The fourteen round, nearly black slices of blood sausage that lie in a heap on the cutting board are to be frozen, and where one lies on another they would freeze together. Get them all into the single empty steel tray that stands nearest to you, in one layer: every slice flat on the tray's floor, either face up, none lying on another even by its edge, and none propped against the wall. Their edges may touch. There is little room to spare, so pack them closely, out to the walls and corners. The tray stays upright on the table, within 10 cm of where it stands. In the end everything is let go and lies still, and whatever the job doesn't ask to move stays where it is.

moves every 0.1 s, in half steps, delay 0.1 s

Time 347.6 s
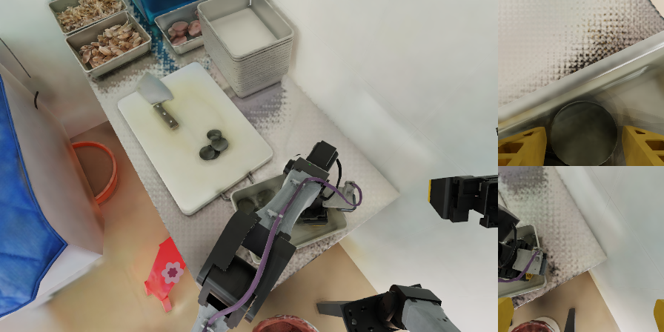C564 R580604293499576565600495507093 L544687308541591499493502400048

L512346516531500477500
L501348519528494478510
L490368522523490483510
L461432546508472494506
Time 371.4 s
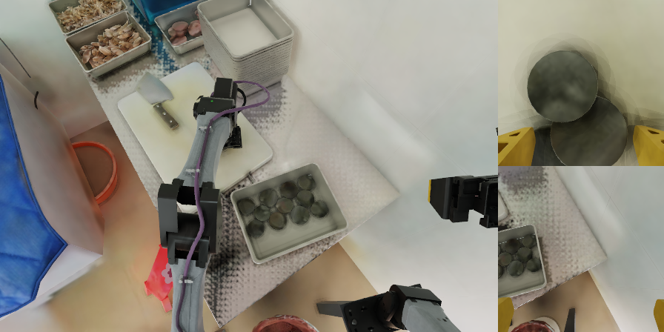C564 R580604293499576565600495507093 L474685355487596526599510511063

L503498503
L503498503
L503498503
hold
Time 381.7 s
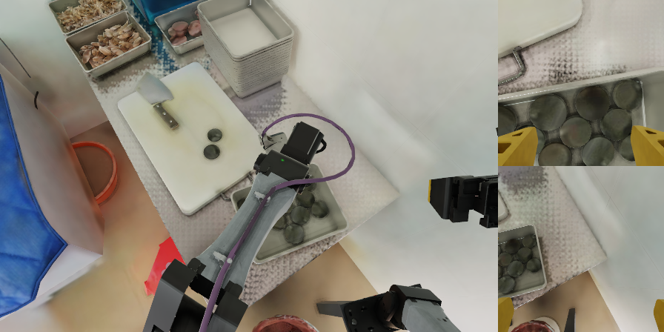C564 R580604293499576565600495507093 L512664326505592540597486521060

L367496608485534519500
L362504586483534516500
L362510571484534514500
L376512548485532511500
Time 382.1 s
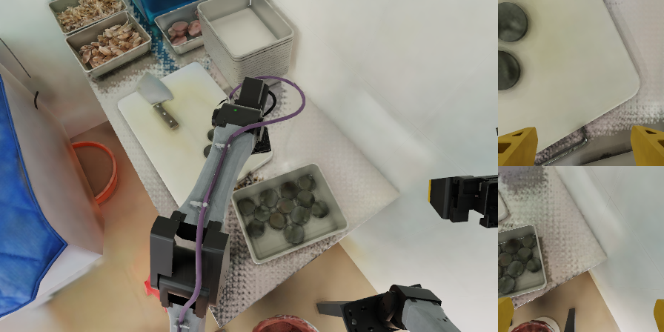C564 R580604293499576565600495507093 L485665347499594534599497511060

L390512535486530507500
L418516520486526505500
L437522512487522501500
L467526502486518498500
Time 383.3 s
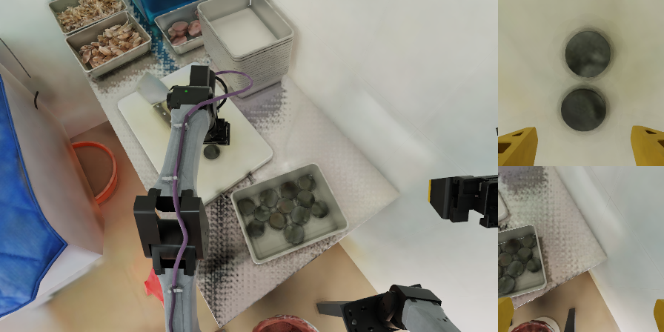C564 R580604293499576565600495507093 L469672351499597525600502498060

L499556498486502496500
L499568496484500498500
L498556493488500499500
L497538495492500498500
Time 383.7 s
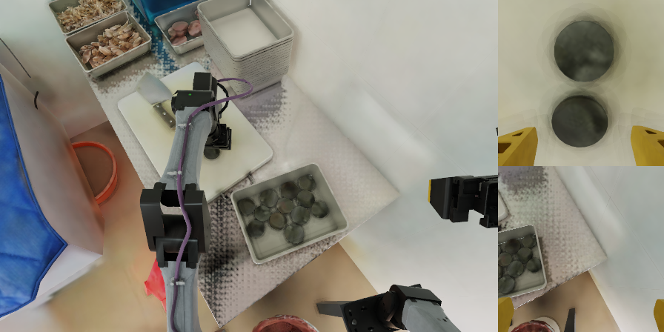C564 R580604293499576565600495507093 L469682350499598518600501497060

L497520497
L497520495494500498500
L497522495494500498500
L497524495494500498500
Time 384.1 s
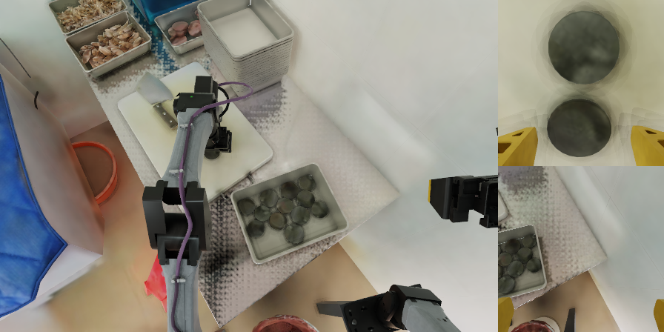C564 R580604293499576565600495507093 L469684350499599516600501497060

L497518497
L499514498
L497512497
L497512497
L497512497
L497512497
L497512497
L497512497
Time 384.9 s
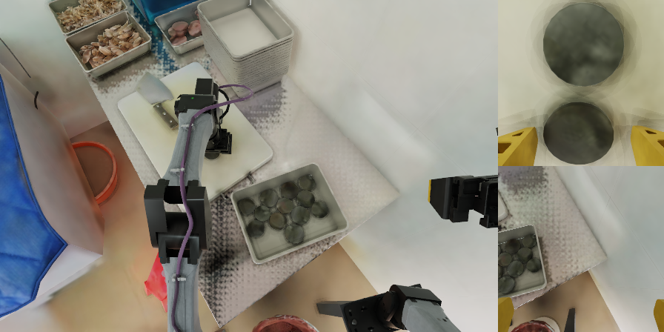C564 R580604293499576565600495507093 L469685350500599515600501497060

L498508499
L498504501
L499502504
L499502504
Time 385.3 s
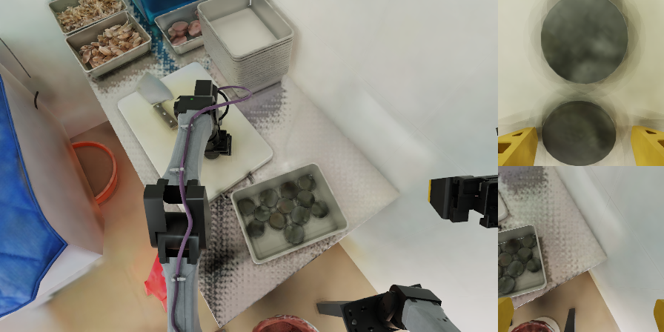C564 R580604293499576565600495507093 L469686349500599514600500497060

L499502504500500500482
L499502504500500500482
L499502502500500500489
L500502500500500500495
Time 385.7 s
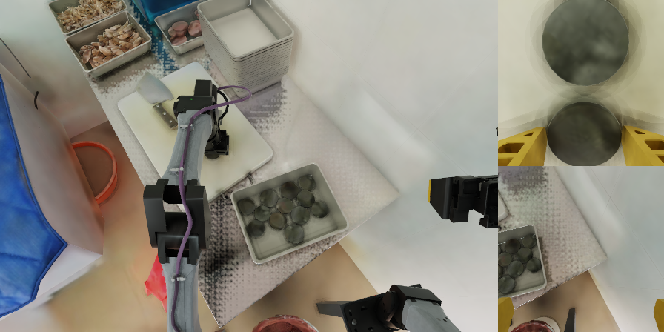C564 R580604293499576565600495507093 L469686349500599515600500497047

L500502500500500500495
L500502500498500499495
L500458506508500500505
L499414510518500501500
L502376509527500499500
L504338507535498499500
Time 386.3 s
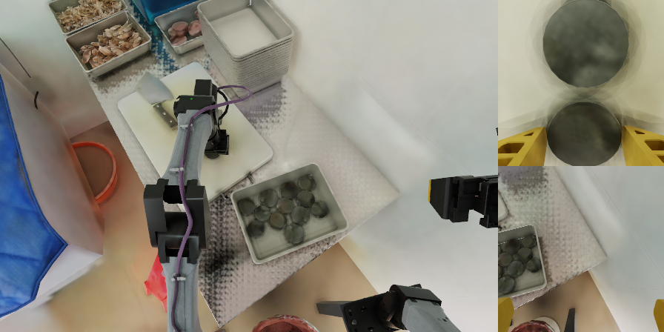C564 R580604293499576565600495507093 L469685350500599515600500497047

L527322491534496496500
L551324472531492494500
L589368434515486491500
L623414400499480487500
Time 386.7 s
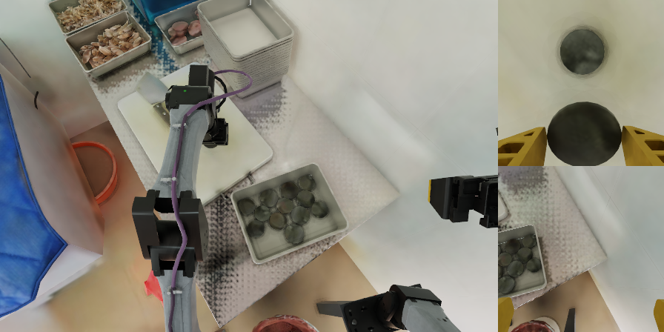C564 R580604293499576565600495507093 L475666347502596526600498500047

L641444369488476489500
L635452353484470490500
L612448341484464492500
L593444334485460494500
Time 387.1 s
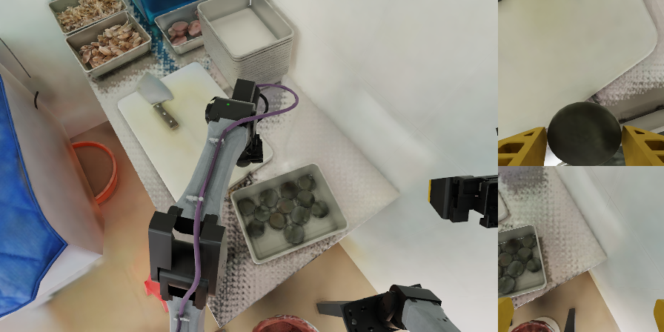C564 R580604293499576565600495507093 L499667326505599514600494507047

L570450326486458498500
L556458324485458502500
L536470338486460507500
L520478352487462509500
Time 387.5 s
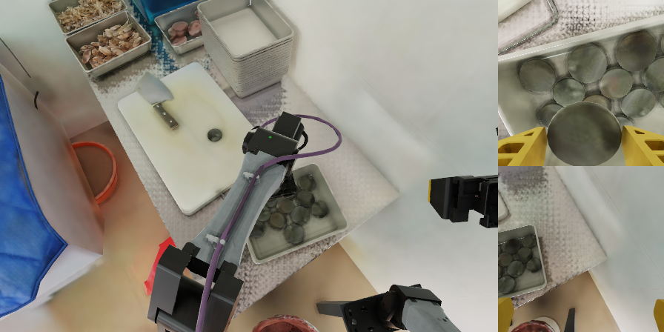C564 R580604293499576565600495507093 L510666303503600505598496519047

L502506389491468510500
L493530417495474511500
L488556451497480510500
L491574477502486509500
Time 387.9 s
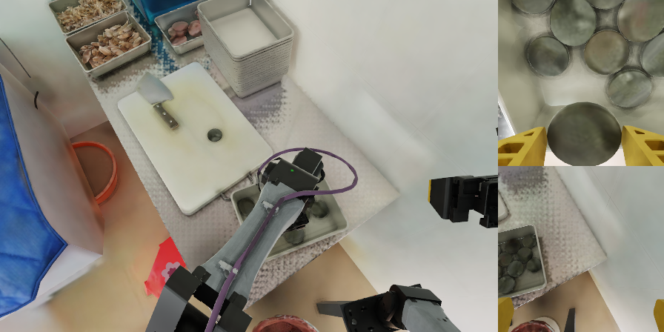C564 R580604293499576565600495507093 L511674288497600495595505530047

L498564493507490504500
L503560497509494504500
L503542495510496503500
L505526495510498503500
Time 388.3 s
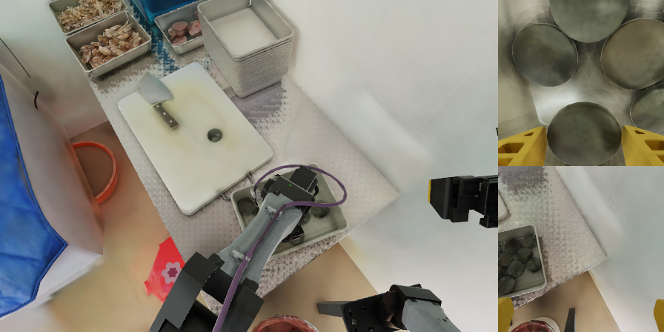C564 R580604293499576565600495507093 L511686286496600494595506532047

L501508498510496503500
L499498498507496504500
L495494495507496506500
L494492492505498505500
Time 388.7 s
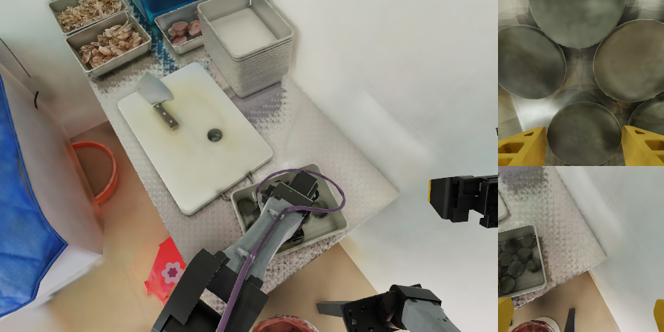C564 R580604293499576565600495507093 L512688287497600496594504533047

L492492490505498505500
L490492489502498507500
L492488492503498505500
L495486497
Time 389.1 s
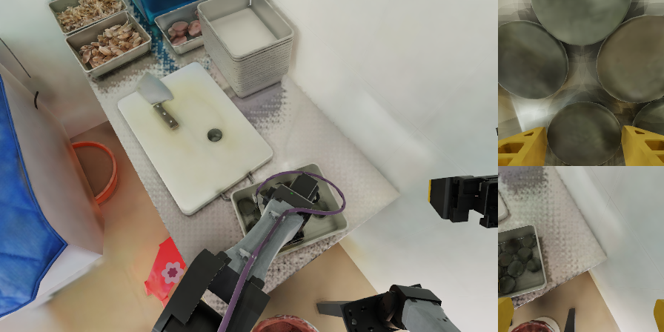C564 R580604293499576565600495507093 L512689286495600497594505533047

L495486497
L497486497
L499486498
L499488498
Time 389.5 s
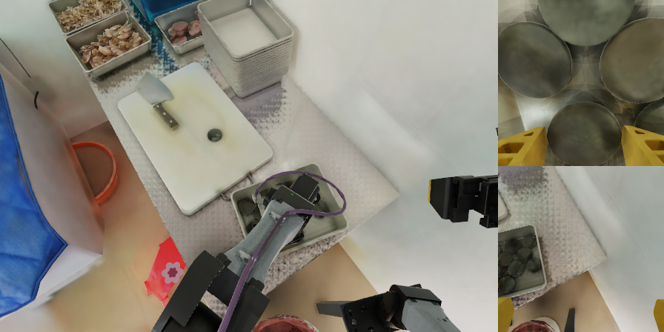C564 R580604293499576565600495507093 L511688286495600498594505534047

L497494495
L499498496
hold
hold
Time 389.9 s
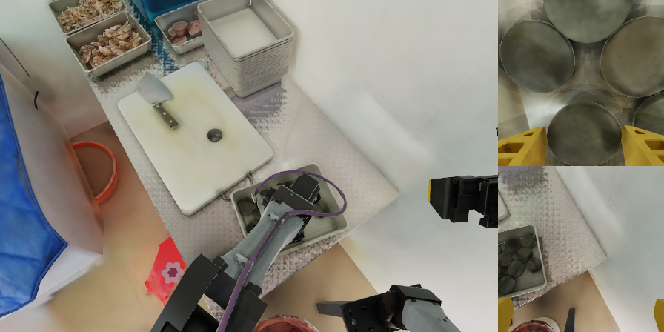C564 R580604293499576565600495507093 L511687285495600498594506534047

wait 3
L500506500498500501500
L499512498
L499514498495500503500
L497520497495500505500
L497524495493500504500
L495528495492500506500
L496532493490500506500
L494536492490500508500
L494538490490500508500
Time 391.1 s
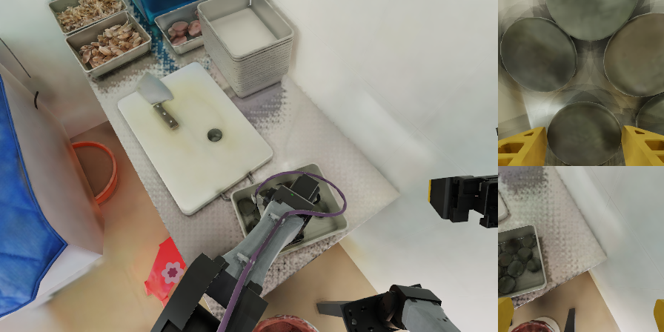C564 R580604293499576565600495507093 L511688285494600496594507533047

L494538490490500508500
L494538490490500508500
L492538490489500510500
L492540492489500510500
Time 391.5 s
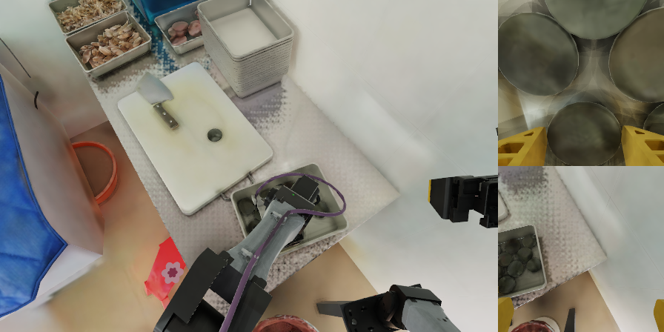C564 R580604293499576565600495507093 L511690284492600495594509533047

L492536492490500508500
L500500500500500500500
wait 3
L500502500500500500514
hold
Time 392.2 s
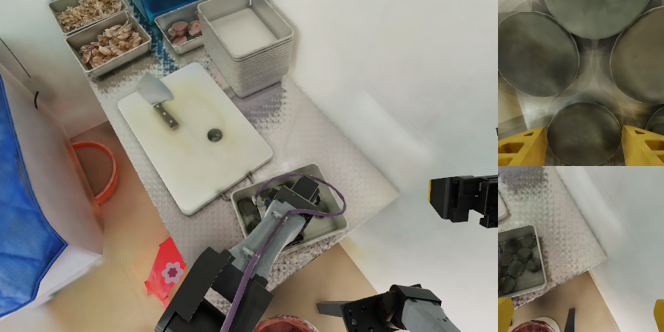C564 R580604293499576565600495507093 L511690284492600495594509533051

hold
L500502500500500500490
L500502500500500500490
L500502500500500500494
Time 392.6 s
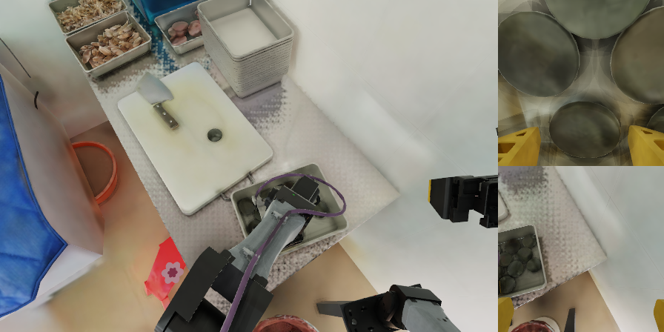C564 R580604293499576565600495507093 L511690284492600495594509533051

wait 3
L504470507510500494500
L511438515518500486500
L513406520528500478500
L515388521533500476500
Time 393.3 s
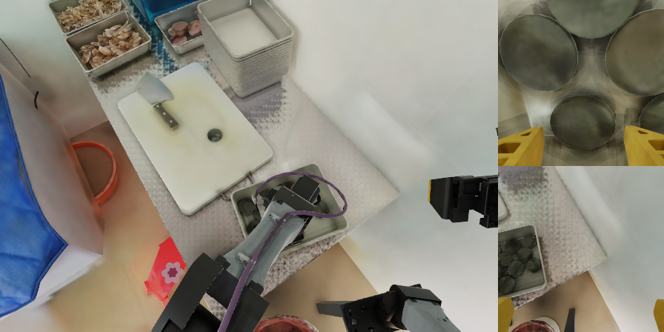C564 R580604293499576565600495507093 L512684286497600502594502533051

L511390520533500476500
L507400520530502479500
L503434544522504487507
L500460572516508494507
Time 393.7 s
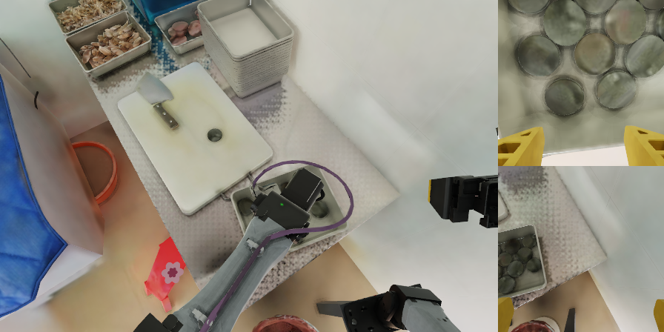C564 R580604293499576565600495507093 L513668288508598518594486532053

L493472622517514498505
L483480659518520503500
L468488680521524506500
L459492682523530508500
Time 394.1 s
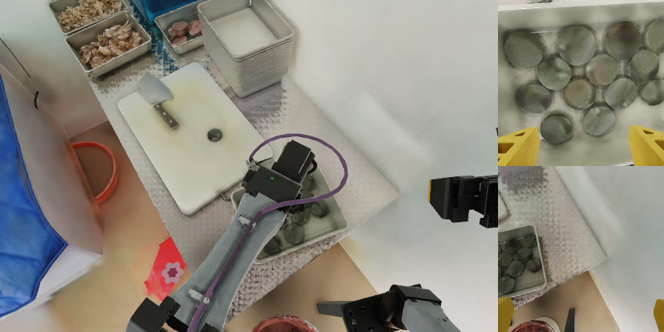C564 R580604293499576565600495507093 L510664308509597525595484528057

L445494680524532510500
L435496679526534511500
L420502673526532513500
L409508668525532515500
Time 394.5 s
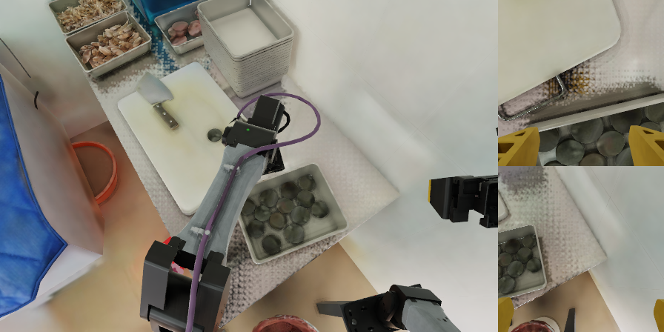C564 R580604293499576565600495507093 L498664333506594533598488517057

L404510655525530515500
L403514642525530515500
L409516621523528514500
L415514610523526514500
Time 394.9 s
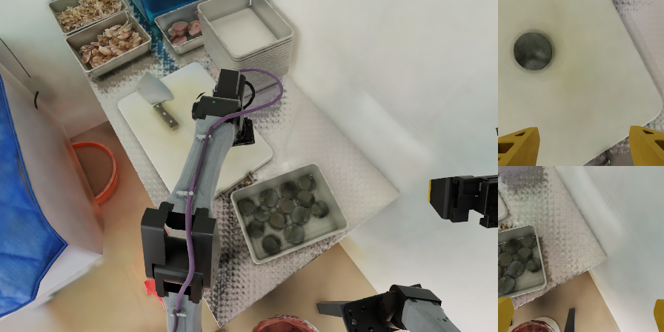C564 R580604293499576565600495507093 L479666354501592540600496507057

L435518593520524511500
L448522580516520508500
L471526563513516505500
L487530550510514503500
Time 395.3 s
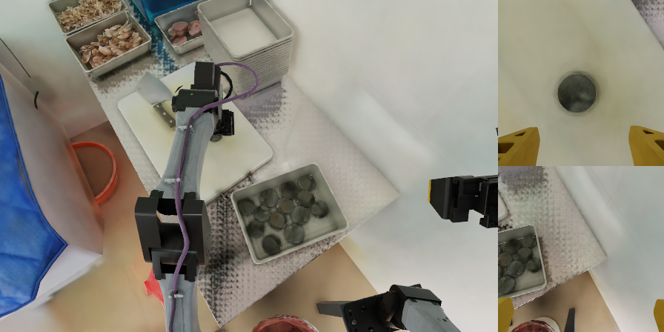C564 R580604293499576565600495507093 L470669360498591541600502501057

L496522540511510499500
L498512539511508497500
L498504539513506497500
L498506539511506497500
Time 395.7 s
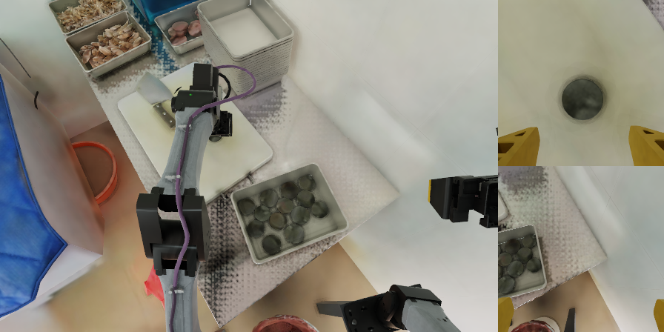C564 R580604293499576565600495507093 L470671360498591541600502499057

L498504539511506497500
L498504539511506497500
L498506531509504496500
L497504520507504498500
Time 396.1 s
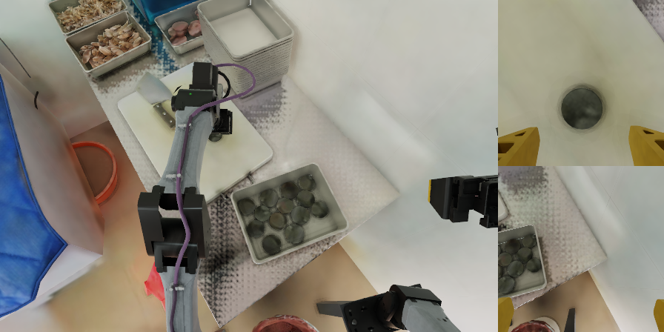C564 R580604293499576565600495507093 L470672364500590543600501498057

L500498515507502498500
L502494509
L503496505
hold
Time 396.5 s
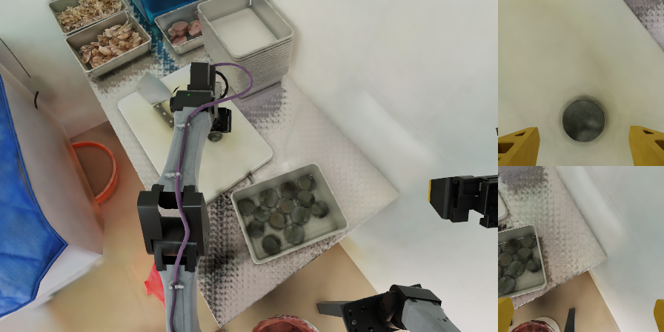C564 R580604293499576565600495507093 L470672366501589546600501497057

hold
L501502496
L501502496
L501502496
L501502496
hold
L501502496
L501502496
L501502496
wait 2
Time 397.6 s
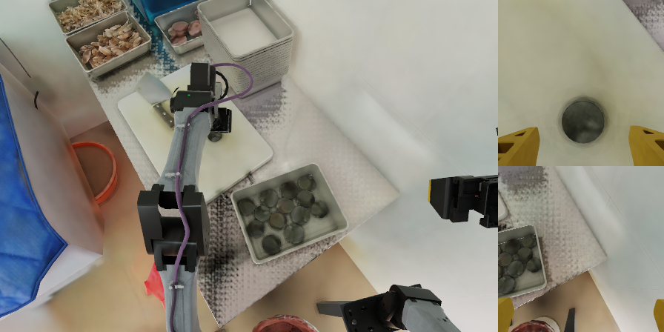C564 R580604293499576565600495507093 L470672365501589545600501497057

L498496499
L498496499
L498512499498500501500
L501528498494500500500
L501548498489500501500
L499570496485500500500
L500576494485500500500
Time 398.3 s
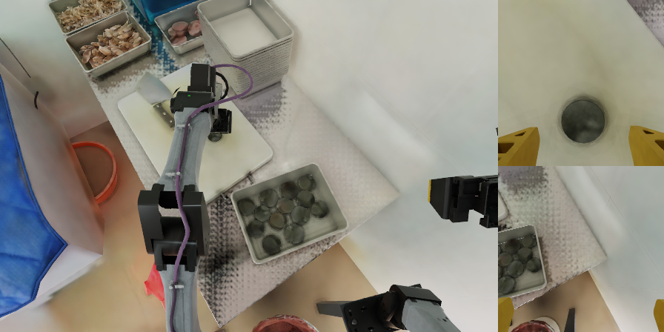C564 R580604293499576565600495507093 L470675365501590543600501497057

L497566495487500501500
L499546496489500501500
L498536499494500500500
L500534500494500500500
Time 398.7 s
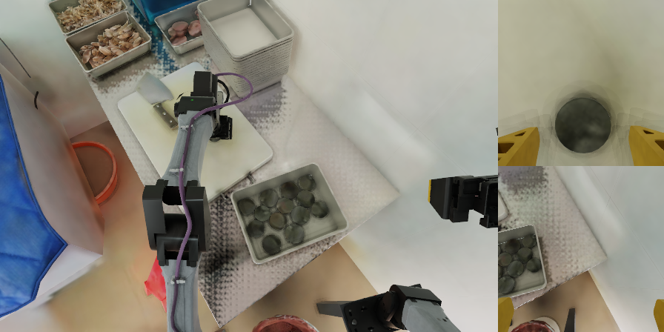C564 R580604293499576565600495507093 L470682364501592539600501497057

L498530499494500500500
L500530500
L498530499
L500526500
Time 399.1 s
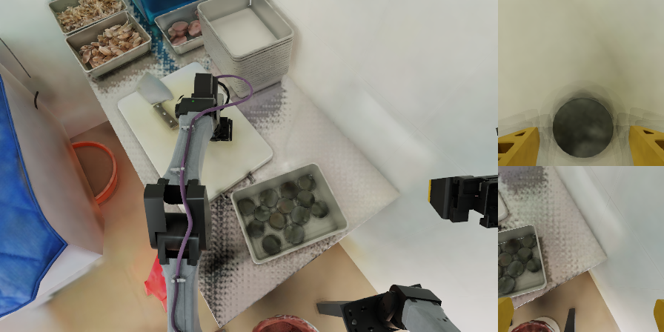C564 R580604293499576565600495507093 L470683364501592538600500497057

L500522500
L500522500
L500522500
L500522500
L500520500
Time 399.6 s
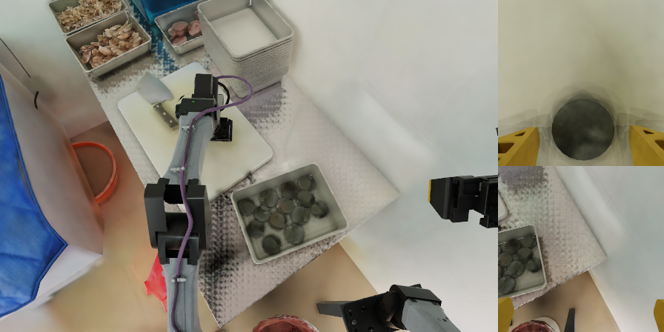C564 R580604293499576565600495507093 L470685364501593537600500497057

L500512500
hold
hold
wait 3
L498504499498500499482
